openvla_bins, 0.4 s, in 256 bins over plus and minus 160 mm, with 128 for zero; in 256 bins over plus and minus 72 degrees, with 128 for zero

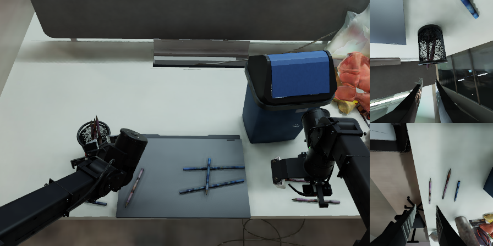R 316 156 806, 14 58 80, 6 -82 57, 38. L -213 45 825, -41 -33 85, -91 25 -34, 27. Camera 856, 3 -57 -82

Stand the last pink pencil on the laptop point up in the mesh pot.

128 128 128 128 128 128 112 160 191 119 80 158 158 79
